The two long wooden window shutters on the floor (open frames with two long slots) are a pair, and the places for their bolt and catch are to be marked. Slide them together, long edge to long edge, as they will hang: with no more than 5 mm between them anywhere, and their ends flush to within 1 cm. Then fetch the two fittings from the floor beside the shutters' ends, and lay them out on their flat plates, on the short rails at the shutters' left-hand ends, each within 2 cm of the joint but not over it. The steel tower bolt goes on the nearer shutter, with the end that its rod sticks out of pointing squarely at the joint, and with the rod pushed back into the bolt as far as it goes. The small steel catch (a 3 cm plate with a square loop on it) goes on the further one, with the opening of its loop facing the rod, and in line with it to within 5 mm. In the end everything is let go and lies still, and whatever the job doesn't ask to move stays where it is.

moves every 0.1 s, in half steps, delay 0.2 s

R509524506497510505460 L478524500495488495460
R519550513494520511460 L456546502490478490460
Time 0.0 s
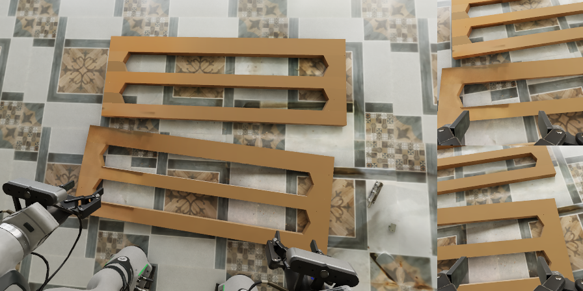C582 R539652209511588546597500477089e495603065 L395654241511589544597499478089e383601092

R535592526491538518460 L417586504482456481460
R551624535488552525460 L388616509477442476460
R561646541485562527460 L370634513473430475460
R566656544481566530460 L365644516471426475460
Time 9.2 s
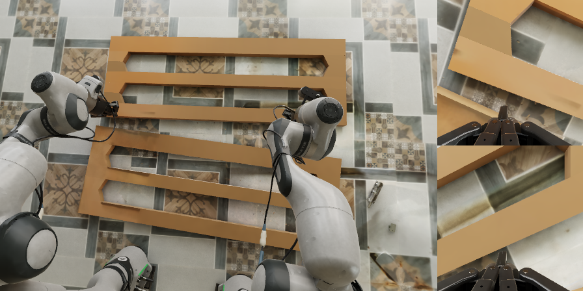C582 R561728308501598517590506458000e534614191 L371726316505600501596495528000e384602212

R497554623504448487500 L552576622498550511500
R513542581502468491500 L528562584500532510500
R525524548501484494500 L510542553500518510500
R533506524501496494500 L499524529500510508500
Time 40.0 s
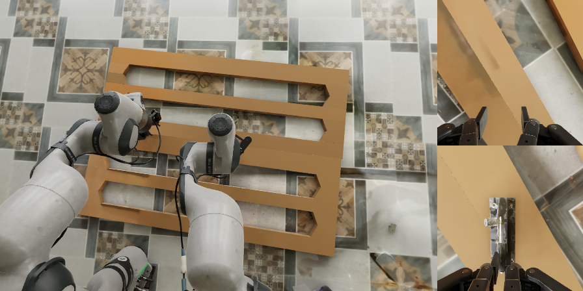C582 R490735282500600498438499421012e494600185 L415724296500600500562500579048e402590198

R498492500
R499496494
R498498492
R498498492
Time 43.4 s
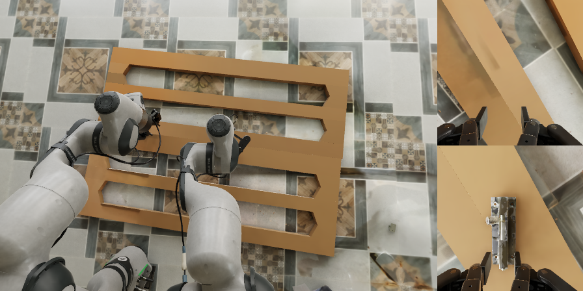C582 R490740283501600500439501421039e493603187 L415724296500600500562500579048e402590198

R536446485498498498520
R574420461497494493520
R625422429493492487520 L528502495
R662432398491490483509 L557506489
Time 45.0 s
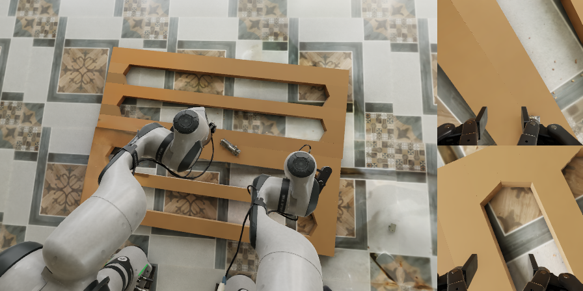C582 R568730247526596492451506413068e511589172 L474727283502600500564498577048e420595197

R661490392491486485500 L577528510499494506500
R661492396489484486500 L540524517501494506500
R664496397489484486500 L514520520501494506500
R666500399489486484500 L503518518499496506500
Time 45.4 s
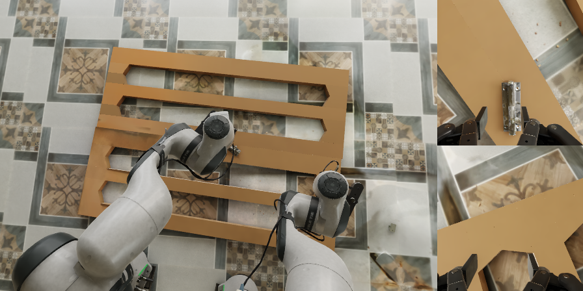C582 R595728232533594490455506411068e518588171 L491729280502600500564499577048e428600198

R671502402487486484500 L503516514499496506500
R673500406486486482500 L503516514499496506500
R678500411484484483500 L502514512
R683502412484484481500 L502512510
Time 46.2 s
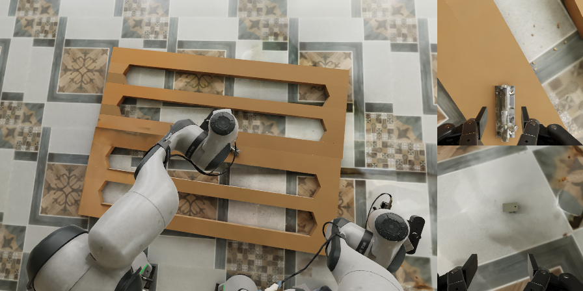C582 R645728202548587486465504407068e536597175 L492731283500600500562501579048e430604201

R579548475488490492500 L499496496
R544530496491492496500 L497496496
R520510508493492497500 L495496497
R508496511496494499500 L495496497
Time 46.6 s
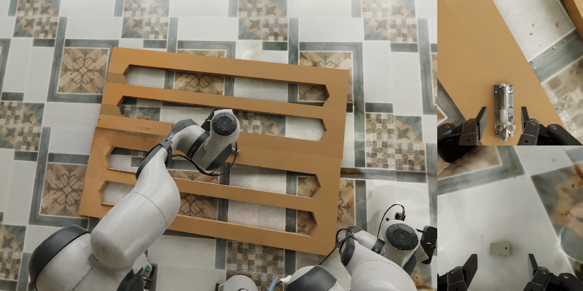C582 R662736192553583483468502405068e546608180 L493731283499600500562501578048e431605200

R505492507 L497498496
R502492502 L497498496
R500494500 L497498496
R499496496 L497498496
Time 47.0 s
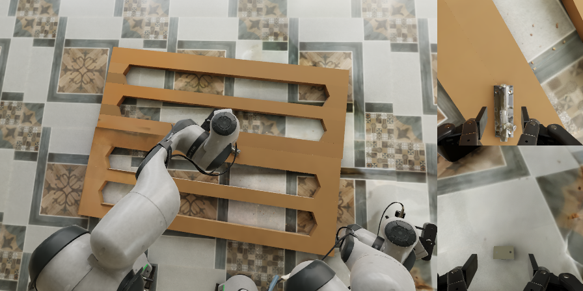C582 R664737194554582483469501405068e547610181 L493731283499600500562500579048e431605200

R499496494 L497498496
R499496494 L497498496
R499496494 L497498496
R499496496 L497498496
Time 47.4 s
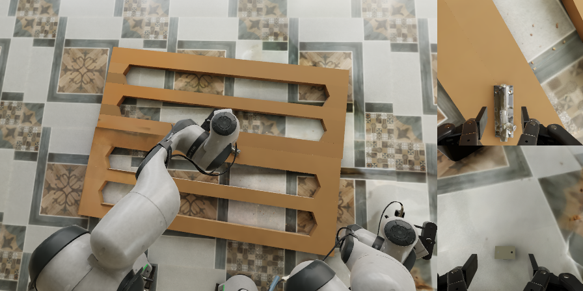C582 R664737194555582483471500404068e547610181 L493731283499600500562500579048e431605200

R499496496 L499498496
R498496498 L499498496
R498496498
hold
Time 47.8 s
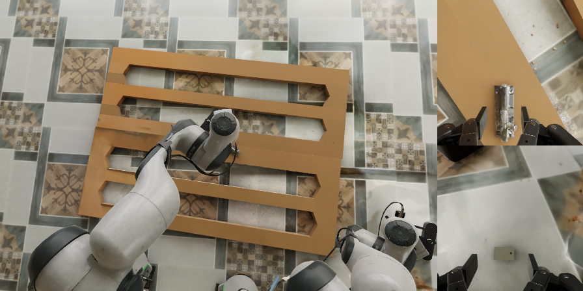C582 R665737194555582483471500404068e547610181 L492731282499600500562501579048e431604200

hold
hold
hold
hold
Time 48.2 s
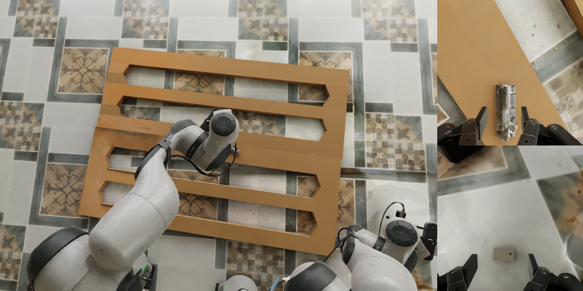C582 R665737194555582483470500404068e547610181 L492731282499600500562501579048e430604200

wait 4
R504522499 L506520497
R510540498 L507538493
R514554497 L509552492
R520564498 L512562498
R525558503 L513556504
R530548508506500497500 L514550510
R529534511505500495500 L512534512
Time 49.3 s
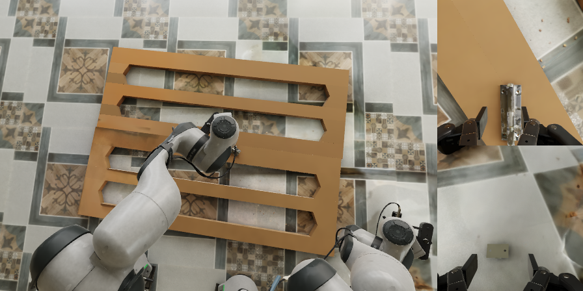C582 R664742192553583481470497405068e549612181 L492736280498600498562502578048e431605201

R525524514507500495500 L513522514506498497500
R521516514507500495500 L515516513505498495500
R519512513506500497500 L513514514
R518512511506500497500 L512514512504498497460
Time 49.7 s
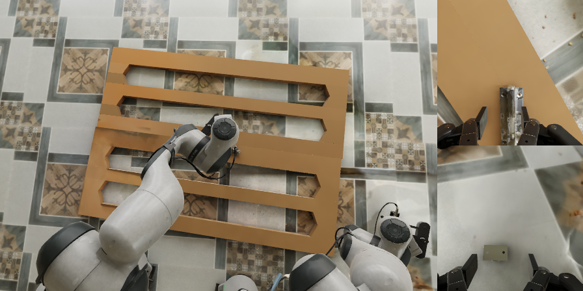C582 R665745191553582481470497405068e550615182 L492739279498600499562502578048e432607202

R518512511506500497500 L512514510504498497460
R516512509506500497500 L510514508502498498460
R509512506 L509512506502498498465
R505508505 L507506505500498498474
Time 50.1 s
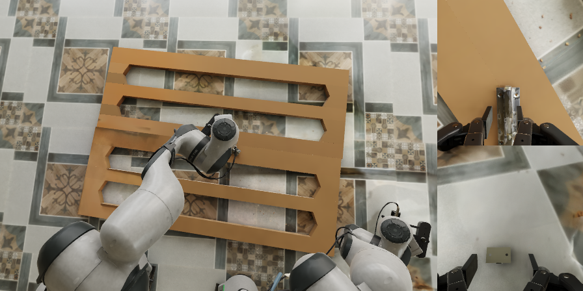C582 R666746192554582482470499405068e551616183 L492740280499600500563501578031e432607202

R503502504 L507502503500498500483
L504500501500500500487
R498496500 L504500501500500500487
R498496498500498500460 L502500502500500500487
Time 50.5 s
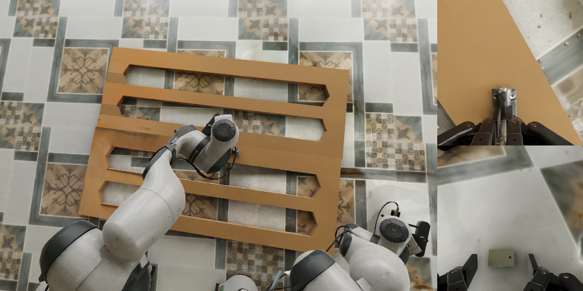C582 R667747193555582483470500405068e552619183 L493741281500600501562500578012e433608202

R498498498500500502460
R495498497498500502460
R495498497498500502460
R496496499498498500460
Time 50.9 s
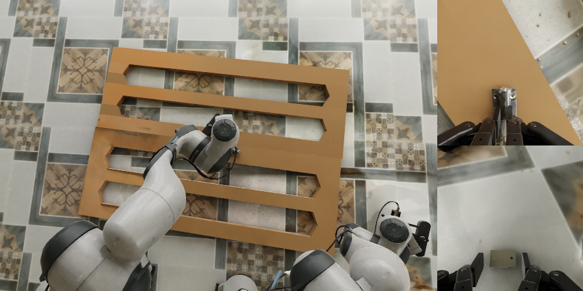C582 R668747193555582483470501405048e552619183 L493741281500600501562499578012e433608202

R496496499498498500467
R496496499498500500467
R496496499500500500467
R496496499
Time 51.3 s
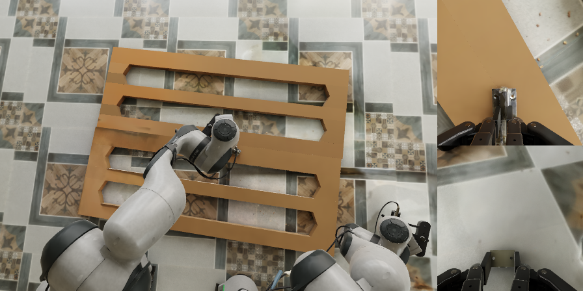C582 R668747193555582483470500405033e552619183 L493741281500600501562499578012e433608202

R496496499
R496496499
R496498499
R495498497
R495500497
R497500496
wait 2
R502484498 L498486500
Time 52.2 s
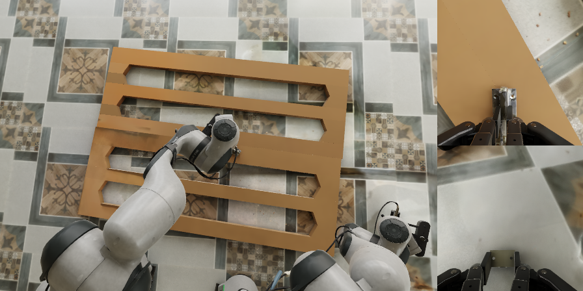C582 R667747193555582483470500405033e552618183 L493741281500600501562499578012e433608202

R502472500 L498472500
R500450500 L460444502498510500490
R496432501 L421416503498520500490
R458414516501500514490 L366414503498530500490
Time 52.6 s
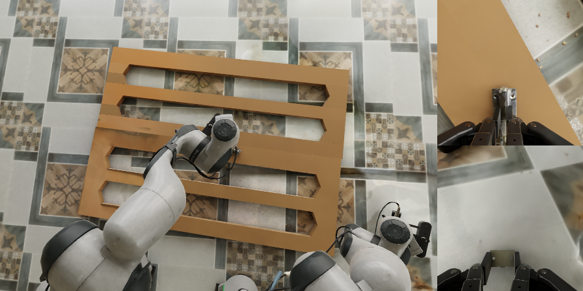C582 R668745193555582483470501405033e551617183 L493740281500600501562499578012e432607202

R419404534501500528490 L321420500498536500490
R372418557503498538490 L291440491498538500490
R343434575508496543490 L283458482498540500490
R326460580509496545490 L289470481500544498490
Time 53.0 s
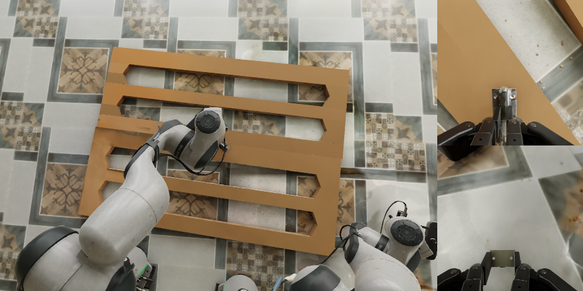C582 R663735196550585483470499405033e548607178 L478733286499600501571500570012e425602201

R323480577509496545490 L299476481504544497490
R327494574509498545490 L303478483504546497490
R334498570508498543490 L308476484506546497490
R340498569508498543490 L308476488506546497490
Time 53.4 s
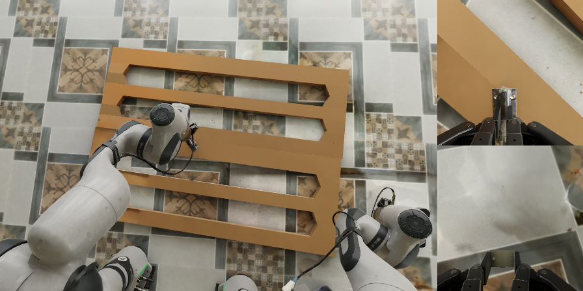C582 R637728210531594488473496404033e540594168 L445731287499600498583502556012e413594200

R343496571508498543490 L309474490506546497490
R345494572508500543490 L311476491506546497490
R347494574508500541490 L313476491506546497490
R350496576508500541490 L315478493506544497490
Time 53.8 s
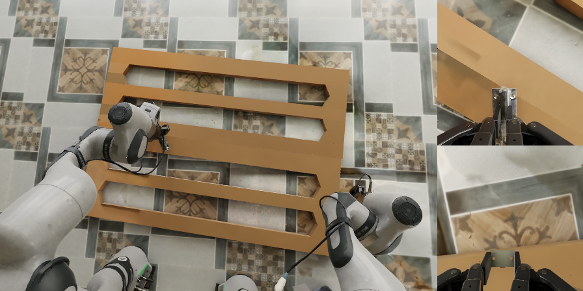C582 R611729222509599492476495403033e536590165 L415731289499600498593502538012e402591199

R350496576508500541490 L318478494506544497490
R352496577508500543490 L318480496506544497490
R354496579508502543490 L321482500506544497490
R357496584508502543490 L324494505506546497490
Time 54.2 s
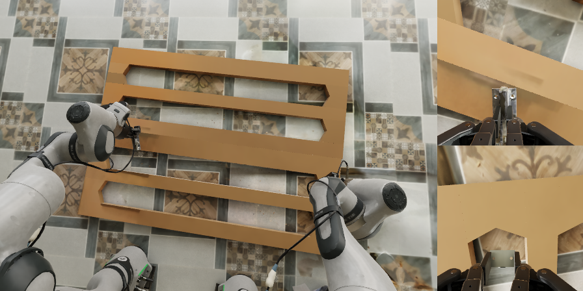C582 R584729234487599497480494402033e533589165 L385731289499600498598501518012e392590199

R360496588508502543490 L325506511504546497490
R361500592508502543490 L352522514504540497490
R363504595508502543490 L379534515502534498490
R364508597508502543490 L431528513502524498490
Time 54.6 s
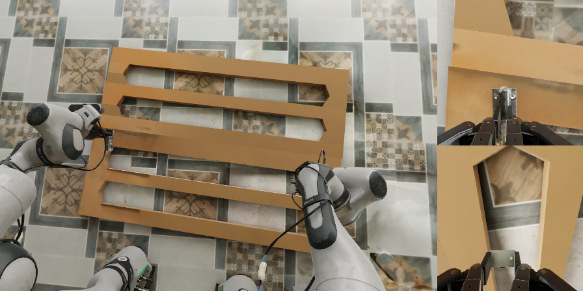C582 R558727246466594501483495402033e531589166 L357730289499600499600501498012e383591200

R362512600508502543490 L472516515502516498490
R361512602509502545490 L501504514504510497490
R361512604509502545490 L510496512504506497490
R361522606509502545490 L510492508504506497490
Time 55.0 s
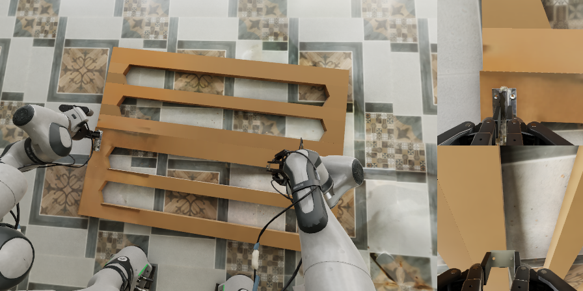C582 R533726257447585505485497401033e531592171 L343735289499600498599501488012e377594204

R361532606509502545490 L507492507504504497490
R384540596506502542490 L507492503
R406546585505502536490 L502494502
R451538564503504526490 L500494498
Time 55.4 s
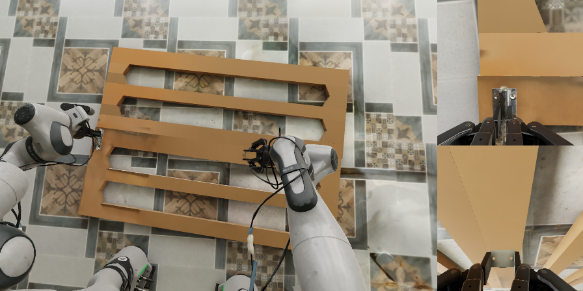C582 R509727269431572509487500401033e532598178 L344735291500600499599500486012e377595205

R485526548501506516490 L497494496
R507512535498506511490 L499494496
R515504528498506509490 L501494496
R515500524497506507490 L504496497
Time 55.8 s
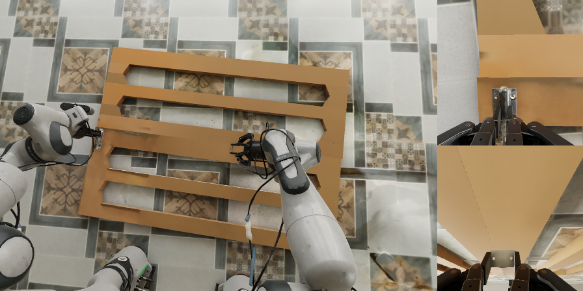C582 R498732275424564510488501401033e534606185 L344735291500600500599500486012e377595205

R514502522497506507490 L505496495
R513506516497506505490 L503500493
R508508511497504505490 L503500493
R503506506496504503490 L501500494
